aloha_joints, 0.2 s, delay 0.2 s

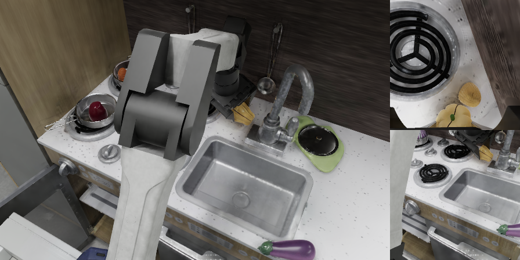R joints 8 131 104 -37 -2 -61, 524 41 102, 42 10 -90, 86 -37 36, 43. Camera -24 -131 672, 59 31 -75, 47 -88 0
[0.138, 2.289, 1.809, -0.647, -0.043, -1.070, 0.59]

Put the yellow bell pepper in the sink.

[0.142, 2.262, 1.935, -0.808, -0.038, -1.068, 0.00]
